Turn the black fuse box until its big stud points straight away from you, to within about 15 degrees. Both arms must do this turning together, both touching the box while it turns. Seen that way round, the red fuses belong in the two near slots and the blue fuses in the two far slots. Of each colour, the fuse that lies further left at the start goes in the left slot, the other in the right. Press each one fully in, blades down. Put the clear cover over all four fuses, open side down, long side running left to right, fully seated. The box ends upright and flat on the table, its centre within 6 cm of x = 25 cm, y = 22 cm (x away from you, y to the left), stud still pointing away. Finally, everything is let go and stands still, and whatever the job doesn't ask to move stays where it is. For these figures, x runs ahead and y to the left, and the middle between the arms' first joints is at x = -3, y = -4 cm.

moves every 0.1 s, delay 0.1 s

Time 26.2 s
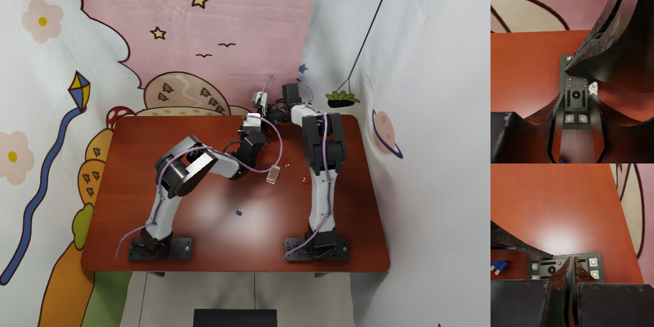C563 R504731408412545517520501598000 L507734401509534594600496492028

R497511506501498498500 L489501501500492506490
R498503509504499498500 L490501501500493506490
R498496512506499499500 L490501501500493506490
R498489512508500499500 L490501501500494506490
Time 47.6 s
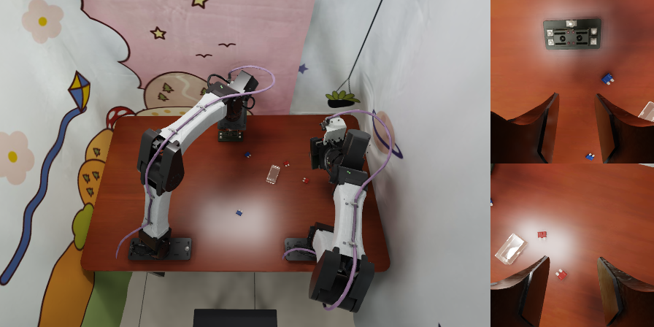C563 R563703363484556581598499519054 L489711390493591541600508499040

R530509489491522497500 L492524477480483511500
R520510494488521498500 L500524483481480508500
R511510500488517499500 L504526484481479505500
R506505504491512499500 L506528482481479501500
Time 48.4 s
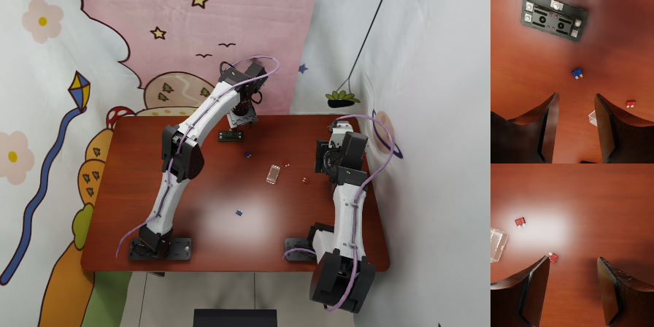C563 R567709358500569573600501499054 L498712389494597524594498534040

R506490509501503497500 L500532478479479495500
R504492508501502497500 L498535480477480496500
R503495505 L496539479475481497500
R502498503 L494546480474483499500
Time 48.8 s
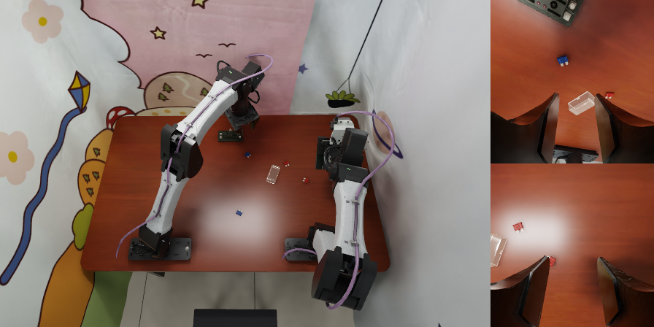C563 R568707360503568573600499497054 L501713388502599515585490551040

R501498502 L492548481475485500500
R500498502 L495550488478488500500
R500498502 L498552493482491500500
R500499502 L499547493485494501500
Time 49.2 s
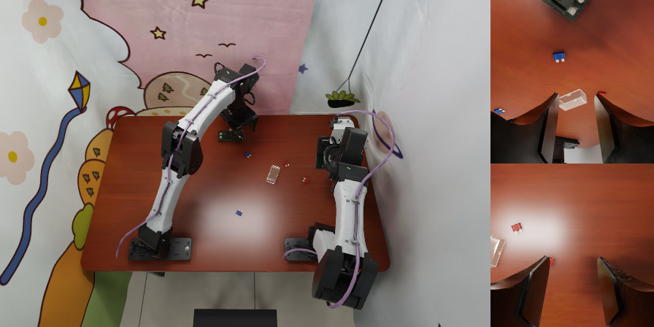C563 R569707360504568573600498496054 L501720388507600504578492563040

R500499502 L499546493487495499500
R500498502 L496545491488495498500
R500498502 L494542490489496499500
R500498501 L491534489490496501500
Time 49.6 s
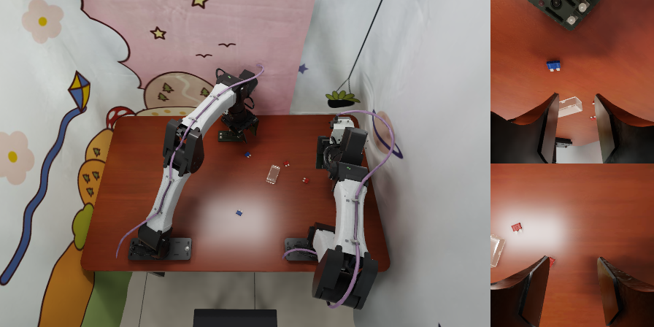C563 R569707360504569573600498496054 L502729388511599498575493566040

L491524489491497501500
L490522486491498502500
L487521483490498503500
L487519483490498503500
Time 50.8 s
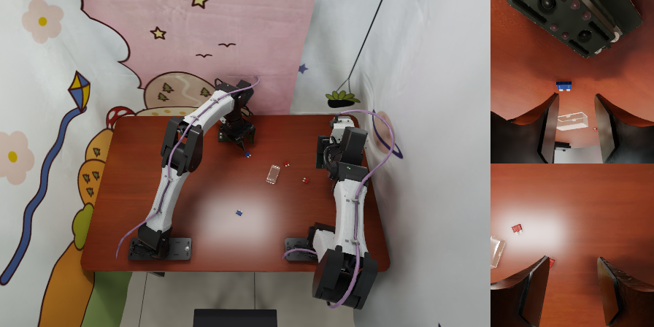C563 R569707360504568573600498497054 L501736386511599494572496569040

L491505488494499502500
L492504488494500502500
L495502490496500502500
L497499494
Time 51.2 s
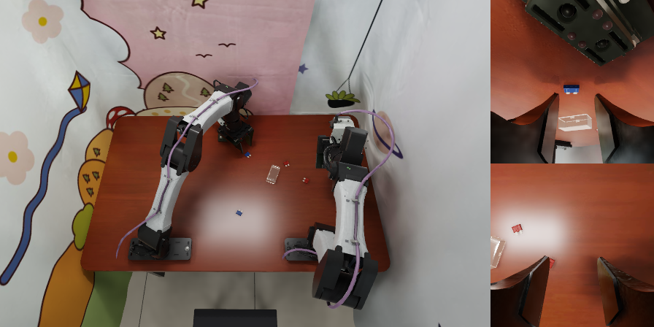C563 R569706360504568573600498497054 L499737384510599490572500570040

L498499496
L499499497
hold
hold
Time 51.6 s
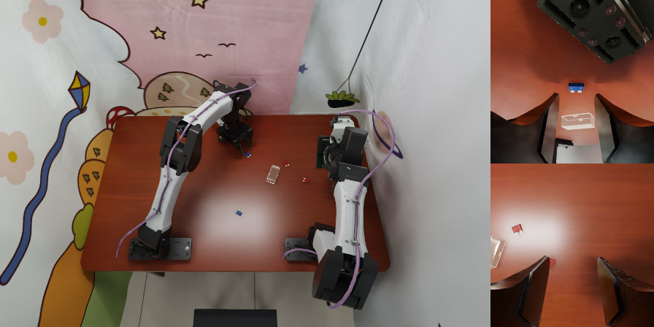C563 R569706360504568573600498497054 L498737383510599489572501570040

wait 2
L503502498
L507504496501501500500
L507506497
L506507500
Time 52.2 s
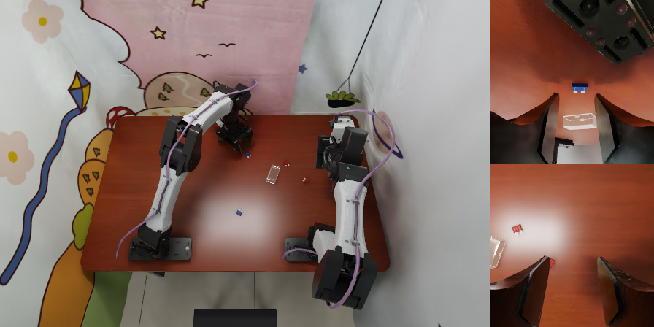C563 R569706360504568573600498497054 L498738381508599487571503570040

L507507504503501499500
L507507506503501498500
L508508508504501498500
L508511508504501498500
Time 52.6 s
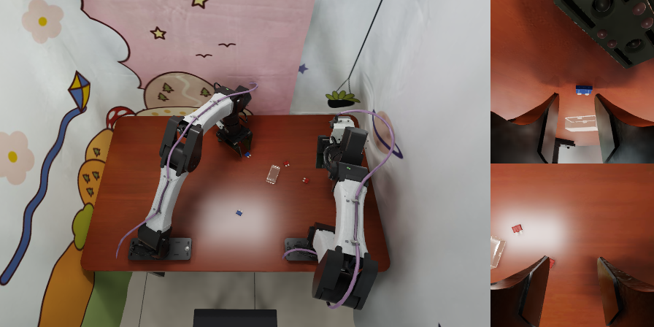C563 R569706360504568573600498497054 L498739381508599487571504570040

L507513506503501498500
L506514504
L505514503502501499500
L506511504
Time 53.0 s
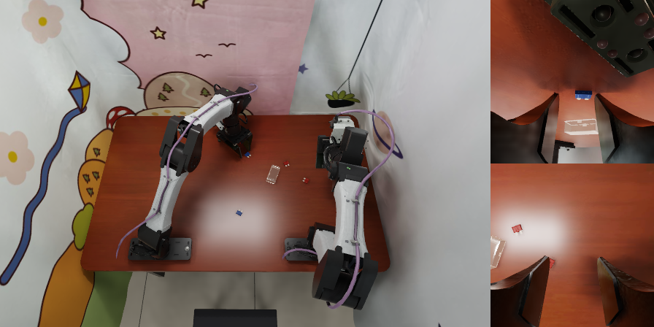C563 R569706360504568573600498497054 L497741380508599486571504570040

L507508505
L507507506503501499500
L507507505
L507507505
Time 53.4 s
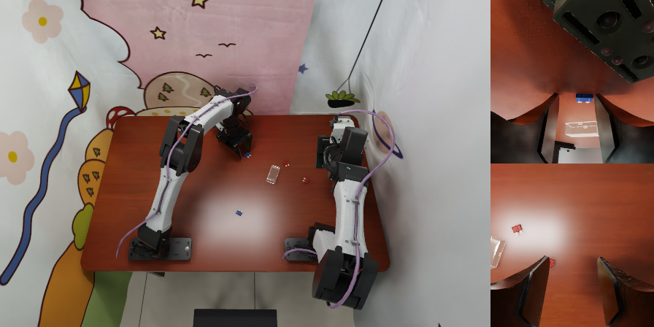C563 R569706360504568573600498497054 L497741380508599486571504570040

L507507505
L505507504
L503507504
L501506502
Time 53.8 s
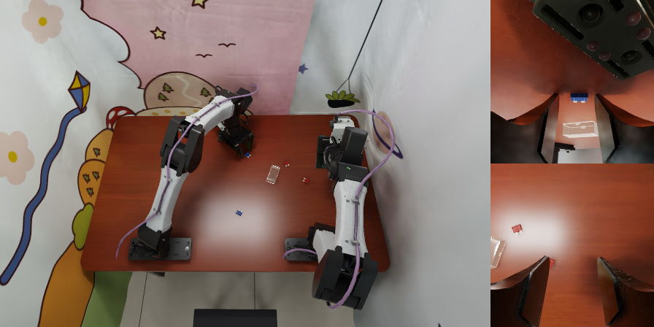C563 R569706360504568573600498497054 L499741382510599489572501569040

L499506501
L499506500
L499506499
L499505499
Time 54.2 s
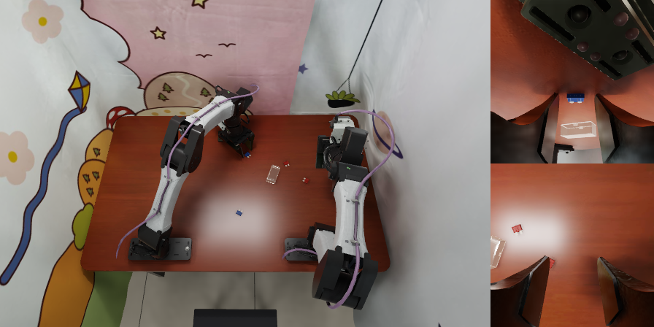C563 R569706360504568573600498497054 L499742382510599490572500569040

L498505499
L499505499
L499503499
L499503499
L499503499499500500461
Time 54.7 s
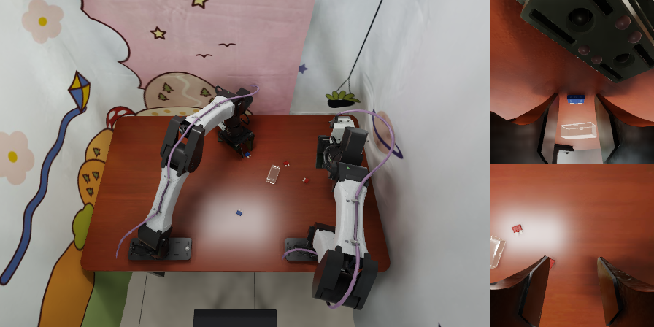C563 R569706360504568573600498497054 L499742382510599489572500569040

L500503499499500500461
L498503498498500501480
L498503498498500501484
L498503499498500501483
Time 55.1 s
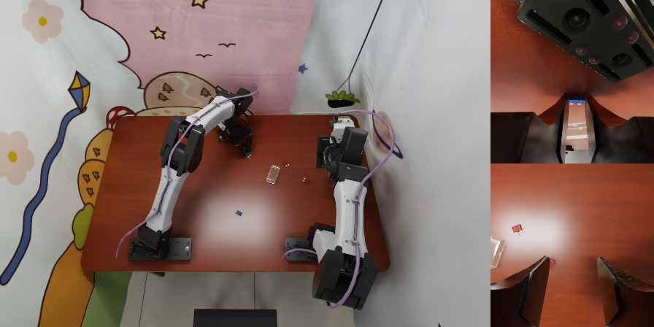C563 R569706360504568573600498497054 L500742382510599490572500569018

L498503499499500501484
L493486494499502503490
L488469489500504505490
L488449497507507506490
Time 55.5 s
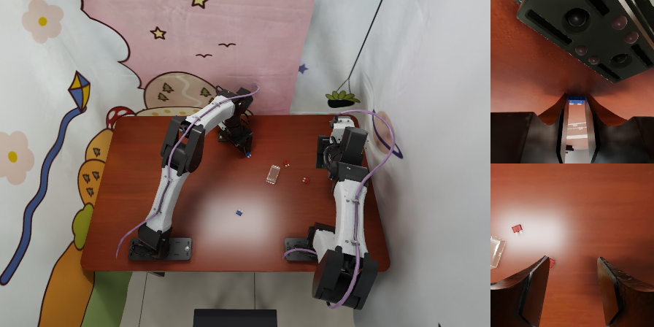C563 R569706360504568573600498497054 L499742381508599488572502569018

L491430508516509505490
L496425520524512505490
L497426524528513505490
L495439524528514507490
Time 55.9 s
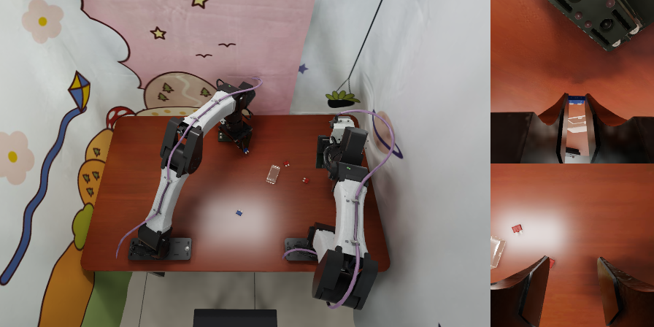C563 R569706360504568573600498497054 L498731385501600501577498564018

L492451523527513509490
L492458525527513509490
L494459529529513508490
L495460530530513507490
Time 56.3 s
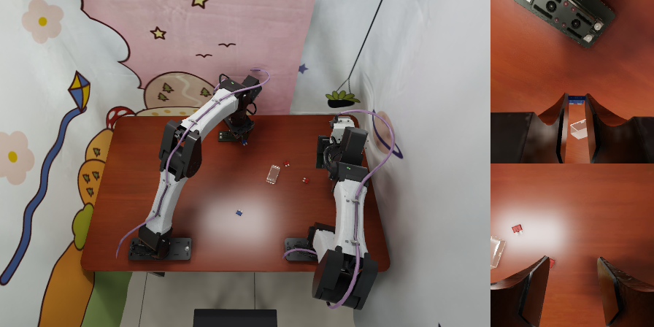C563 R569706360504568573600498497054 L496726389491598519584497554018

L496460530531513507490
L497460531532512506490
L498459533533512505490
L499457534534512504490
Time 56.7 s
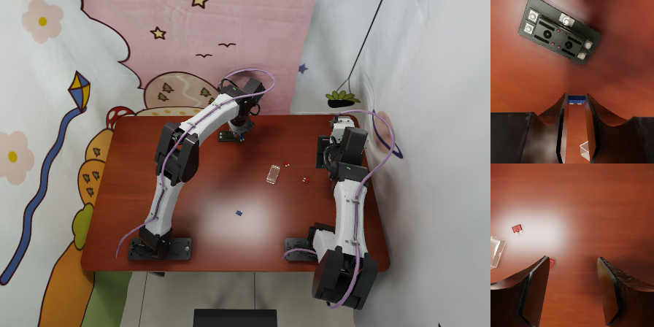C563 R569706360504568573600498497054 L494725393485592537591497542018

L501455535535512503490
L502453536536511502490
L503451536537511501490
L503450535538511500490
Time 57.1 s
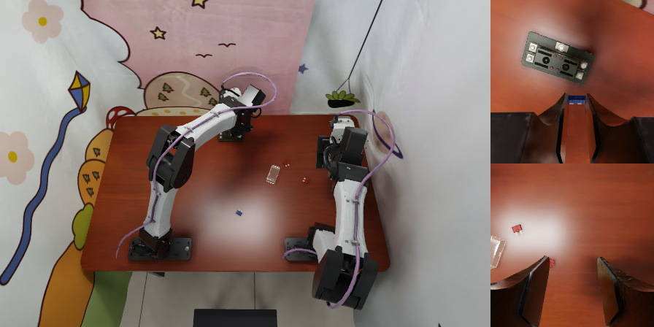C563 R569706360504568573600498497054 L492725399485581557595496530018

L504448535538511500490
L505445535539511499490
L506442535540511497490
L503444531539510497490
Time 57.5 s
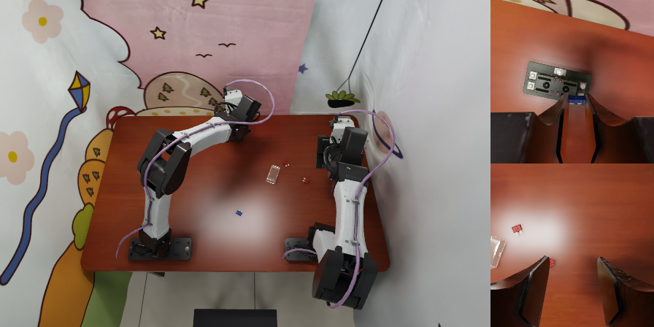C563 R569706360504568573600498497054 L490725403489565575598497517018

L502444529538510497490
L499453523532508498490
L496459518527505498490
L496462515522503498490
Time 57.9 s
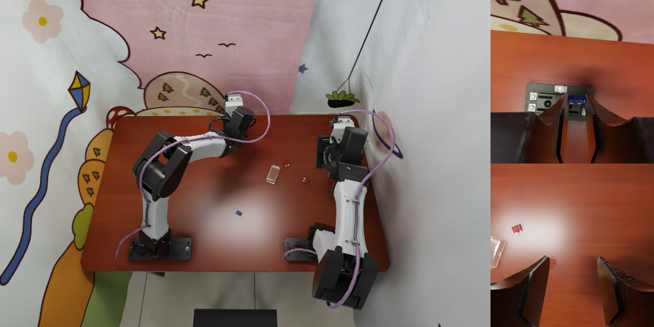C563 R569706360504568573600498497054 L489728405496551586600499505018

L497459515519501497490
L499463514517500496490
L499468512515499496490
L498474509512499497490
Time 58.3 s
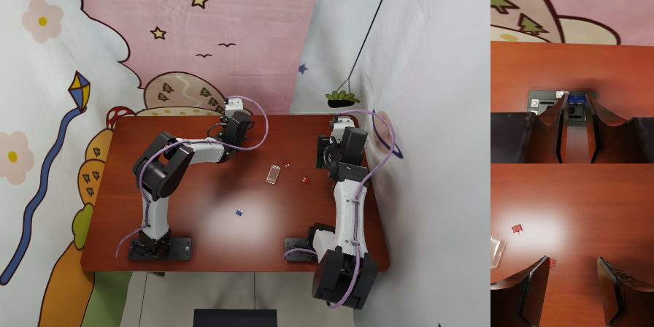C563 R569706360504568573600498497054 L489727406498545589600500502018

L498478508511499497490
L499480508510499497490
L499484507508499498490
L499486506508499498490
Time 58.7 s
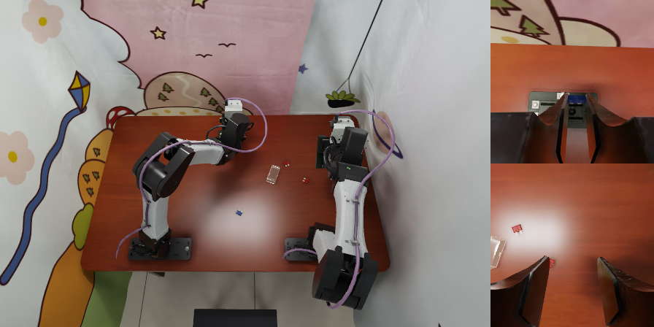C563 R569706360504568573600498497054 L489728406498544590600500502018

L500487506507499498490
L499484506508499498490
L499481507508499498490
L499479508508499497490
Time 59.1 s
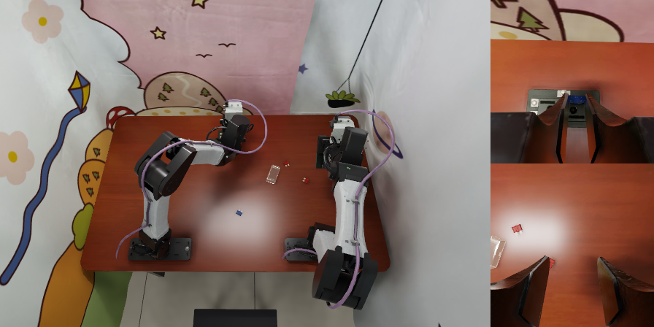C563 R569706360504568573600498497054 L489730406498545589600501502018

L499478508508498497490
L500478508508498497490
L500478507508499497490
L500479507508499497490
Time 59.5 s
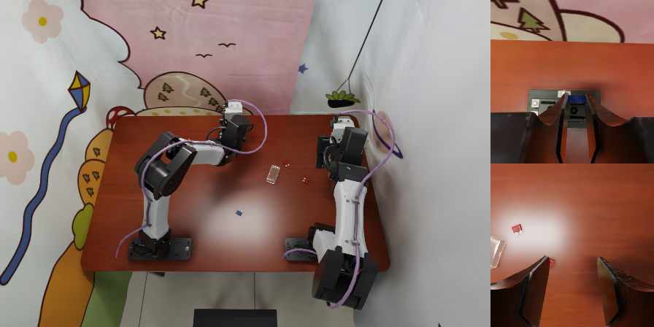C563 R569706360504568573600498497054 L488729406498543590600501502018

L500481506507499497490
L501483504505500497490
L501485503504500498490
L501488502503500498490
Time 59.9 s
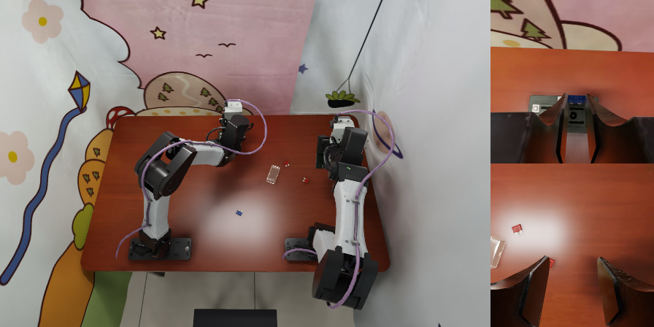C563 R569706360504568573600498497054 L489727407498540592600500503018

L501491501
L500495500
hold
hold
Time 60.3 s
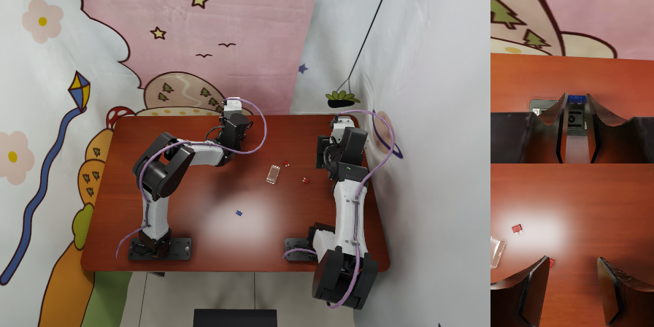C563 R569706360504568573600498497054 L489725408498537593600498503018

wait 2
L501503499
L501505499499501500490
L501505499
L501505500
L502507498497502501490
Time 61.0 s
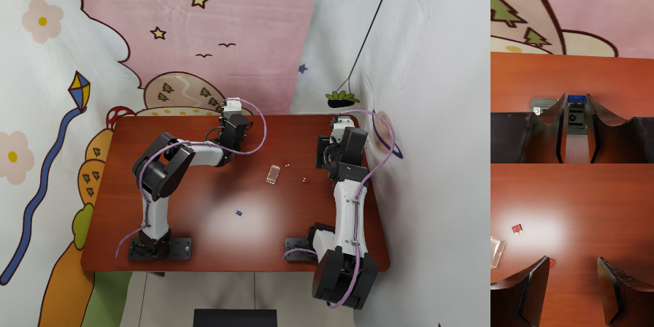C563 R569706360504568573600498497054 L489725408498538593600499503018

L502509497496502502490
L502511496495502502490
L501514494494503503490
L502516493493504503490
L502517492492504503490
L502516493493504503490
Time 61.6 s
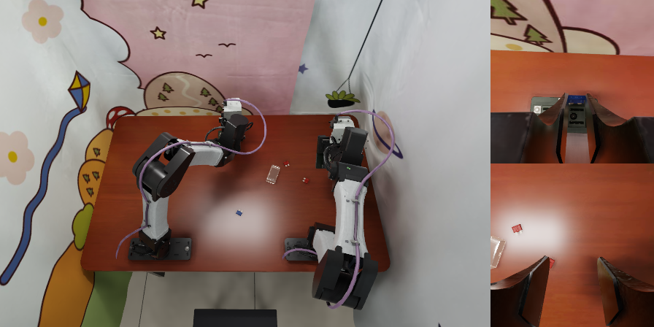C563 R569706360504568573600498497054 L488726407498539592600500502018

L502514494494503503490
L502512495494503502490
L502512495495503502490
L502511495495503502490
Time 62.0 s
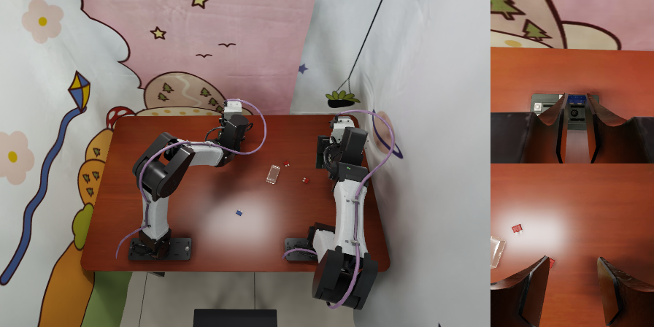C563 R569706360504568573600498497054 L488727406498541591600501502018

L502510496495503501490
L502509496496502501490
L502507498497502501490
L501504499
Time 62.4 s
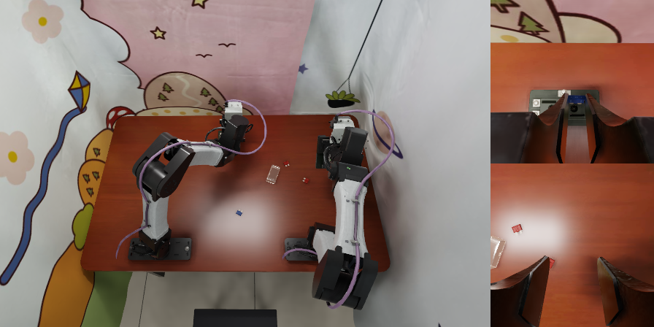C563 R569706360504568573600498497054 L489729405500544590600502499018

L501503500
L500503500
L500503500
L500503500
L500503500
L500502500
L500502500
L500502500
L500502500
L500502500
L500502500
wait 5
L499497501
L498492501
L499492504503498499490
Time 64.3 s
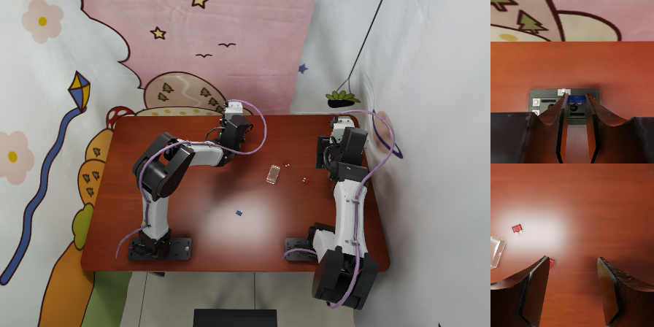C563 R569706360504568573600498497054 L489729405500545590600502499018

L500491506507496497490
L501491507508495497490
L501491507508496496490
L500491506507496497490
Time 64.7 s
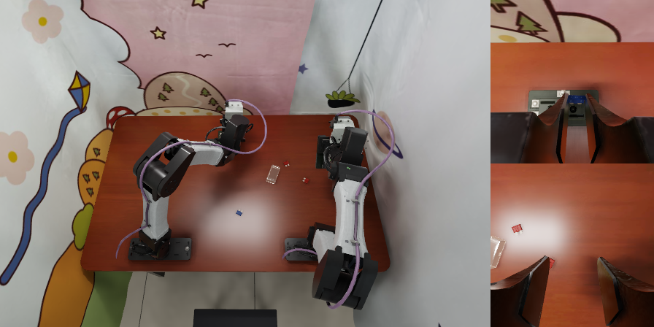C563 R569706360504568573600498497054 L489730406500544590600502499018

L499488506507496497490
L500486506507496497490
L499487506507496497490
L499487506507496497490
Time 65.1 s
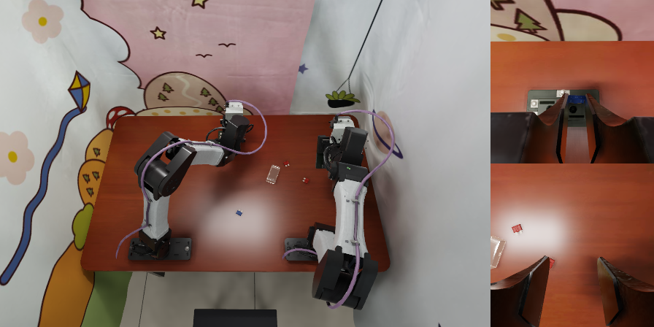C563 R569706360504568573600498496054 L489730406499544590600502500018

L499488505506496497490
L499491504505497497490
L500494502503499498490
L501497500
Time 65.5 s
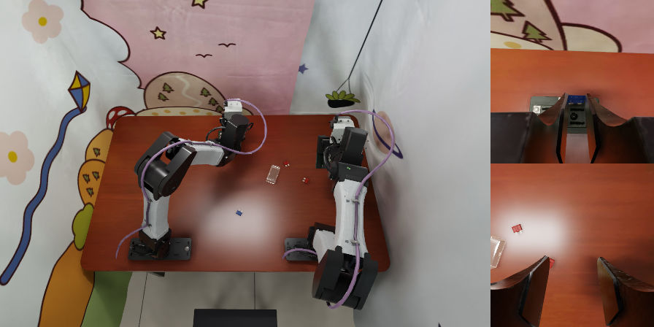C563 R569706360504568573600498496054 L488727408497539592600500503018

hold
L500502497
L499502497
L500502497
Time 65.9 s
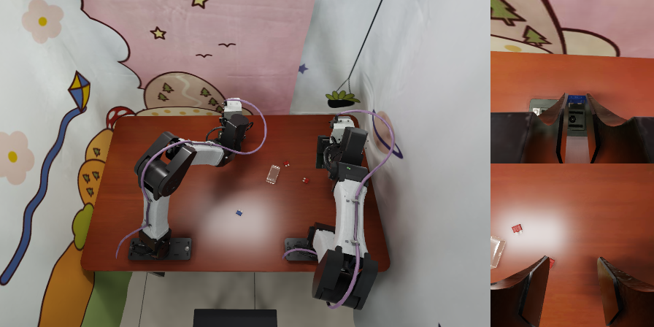C563 R569706360504568573600498496054 L488727408497538592600499503018

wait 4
L501498499
L502497499
L502497499
L501497499
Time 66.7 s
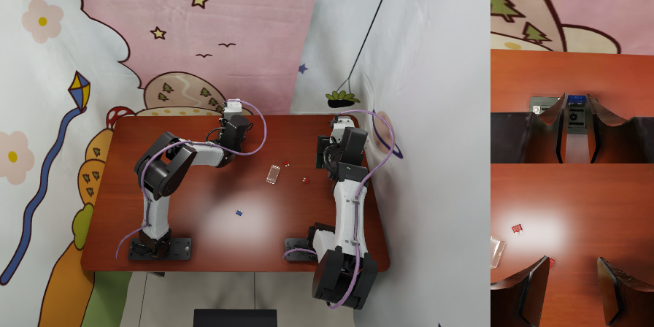C563 R569706360504568573600498496054 L489727407498538592600500503018

L500497500
L500498500
L500498500
L500498500
L500498500
L500498500
L500497500
L500497500
